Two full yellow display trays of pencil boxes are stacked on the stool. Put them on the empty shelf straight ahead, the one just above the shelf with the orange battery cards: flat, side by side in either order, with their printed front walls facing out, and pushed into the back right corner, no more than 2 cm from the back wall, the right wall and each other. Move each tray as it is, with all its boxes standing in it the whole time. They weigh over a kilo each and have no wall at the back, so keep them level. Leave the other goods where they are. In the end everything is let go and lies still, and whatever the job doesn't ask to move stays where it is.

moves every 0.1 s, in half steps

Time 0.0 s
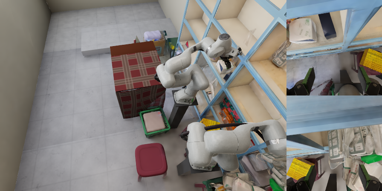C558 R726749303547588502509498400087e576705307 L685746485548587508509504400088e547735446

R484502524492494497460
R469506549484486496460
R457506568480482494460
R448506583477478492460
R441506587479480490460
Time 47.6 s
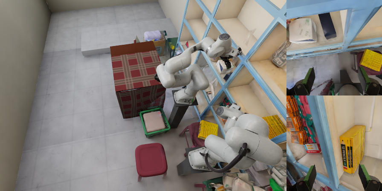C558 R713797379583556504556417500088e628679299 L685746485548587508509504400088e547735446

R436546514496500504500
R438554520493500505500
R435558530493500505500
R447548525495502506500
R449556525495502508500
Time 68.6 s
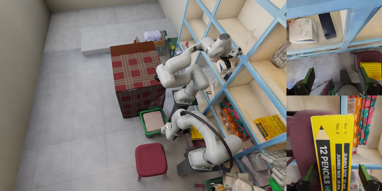C558 R640912396599511504511401501087e598790377 L685746485548587508509504400088e547735446

R502512500
R500512500
R500512500
R498512500
R498510502
R498506502
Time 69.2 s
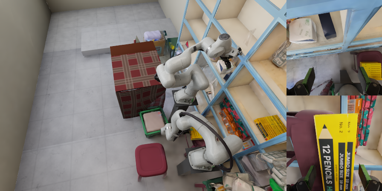C558 R640913396599510506510400501087e597791375 L685746485548587508509504400088e547735446

hold
hold
hold
hold
hold
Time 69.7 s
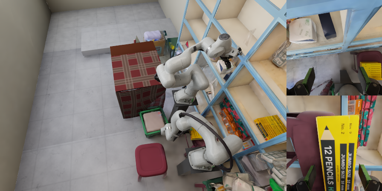C558 R640914397599510506510400501087e597792375 L685746485548587508509504400088e547735446

hold
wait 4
R502498498500500502460
R502498498500500502460
R500498498500500502460
R500498498500500502460
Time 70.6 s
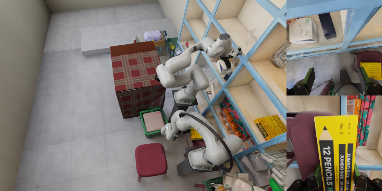C558 R640913397599509506509400501061e597792375 L685746485548587508509504400088e547735446

R498502498500500502460
R498502498500500502460
R498502498500500502460
hold
hold
hold
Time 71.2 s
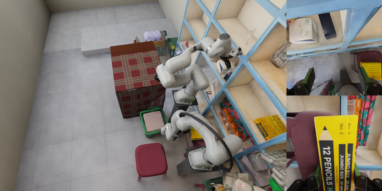C558 R640913397599509505509400501061e597791375 L685746485548587508509504400088e547735446

hold
R496490498501500494490
R496476498501500486490
R494464497502500480490
R494450497503500474490
R494438497503500472490
R494428499503500470490
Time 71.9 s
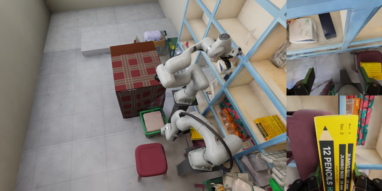C558 R640912396600508505508400501060e597791375 L685746485548587508509504400088e547735446

R494434503503498474490e468502479
R495438508503498474490e470502479
R497440510502498476490
R498440516502496476490
R500442518502496476490
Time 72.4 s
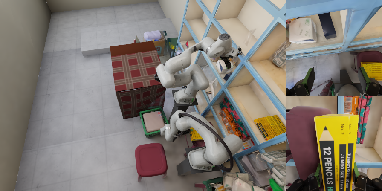C558 R639911394600506504506400501060e595791374 L685746485548587508509504400088e547735446

R500442518502496476490
R500444518504496478490
R500450516504496480490
R501460510502498484490
R506472505501500488490
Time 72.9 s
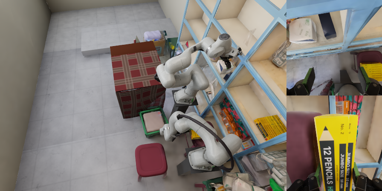C558 R638905397600498506498400500060e593791372 L685746485548587508509504400088e547735446

R508484501501502494490
R508496499
R508502497
R504504496
R504504496
R504504496
R502504496
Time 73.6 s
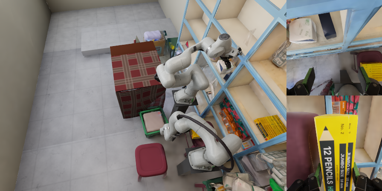C558 R639903397600496506496400500060e592791372 L685746485548587508509504400088e547735446

R502504496
R500504496
R498504496
R498504496
R498502498
